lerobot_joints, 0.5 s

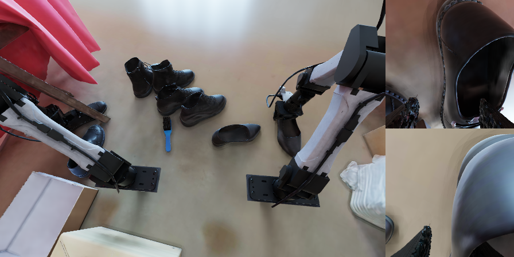R joints -17 130 67 -29 -7 -23, 336 -338 49, 0 12 -99, 8 -99 -12, 33. L joints 63 129 78 -23 9 -69, 227 640 95, 26 16 -95, 72 62 30, 53. Camera -78 -1 719, 44 8 -89, 9 -100 -4
{"right_j1.pos": -17.4, "right_j2.pos": 130.1, "right_j3.pos": 67.5, "right_j4.pos": -29.4, "right_j5.pos": -7.0, "right_j6.pos": -22.8, "right_grip.pos": 35, "left_j1.pos": 63.3, "left_j2.pos": 129.3, "left_j3.pos": 77.6, "left_j4.pos": -22.5, "left_j5.pos": 8.9, "left_j6.pos": -68.6, "left_grip.pos": 56}

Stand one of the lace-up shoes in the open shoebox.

{"right_j1.pos": -18.1, "right_j2.pos": 116.9, "right_j3.pos": 72.0, "right_j4.pos": -45.7, "right_j5.pos": -4.7, "right_j6.pos": -24.2, "right_grip.pos": 36, "left_j1.pos": 62.7, "left_j2.pos": 137.0, "left_j3.pos": 79.4, "left_j4.pos": -14.5, "left_j5.pos": 7.0, "left_j6.pos": -69.8, "left_grip.pos": 56}
